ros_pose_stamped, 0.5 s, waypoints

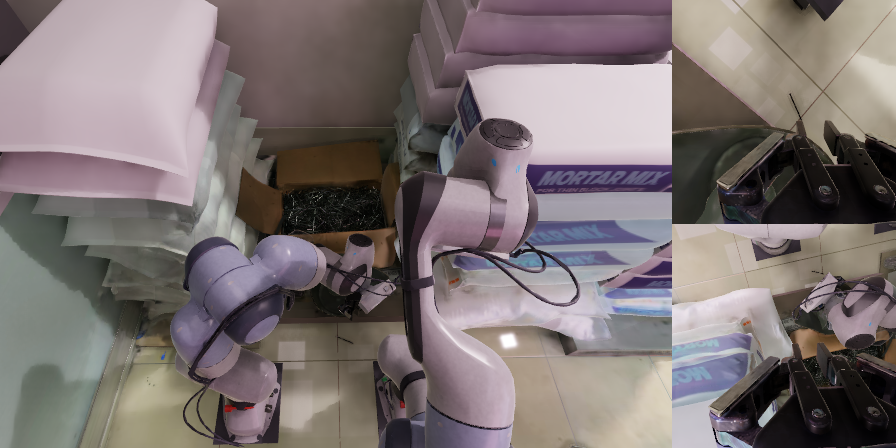R 203 -242 721, 9 -1 -100, 17 99 0, 24. L 216 -87 201, -31 2 -95, -66 72 23, 27. Camera -176 0 1379, 54 -3 -84, -2 -100 2
right_pose: {position: {x: 0.2028, y: -0.2417, z: 0.7206}, orientation: {x: 0.086, y: 0.995, z: -0.003, w: 0.047}}
right_gripper: {position: 0.0238}
left_pose: {position: {x: 0.2156, y: -0.0873, z: 0.2011}, orientation: {x: 0.369, y: -0.916, z: -0.068, w: 0.141}}
left_gripper: {position: 0.0274}

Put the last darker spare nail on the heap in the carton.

right_pose: {position: {x: 0.2028, y: -0.2418, z: 0.7205}, orientation: {x: 0.086, y: 0.995, z: -0.003, w: 0.047}}
right_gripper: {position: 0.0245}
left_pose: {position: {x: 0.1725, y: -0.0847, z: 0.1359}, orientation: {x: 0.402, y: -0.915, z: -0.028, w: 0.027}}
left_gripper: {position: 0.0279}
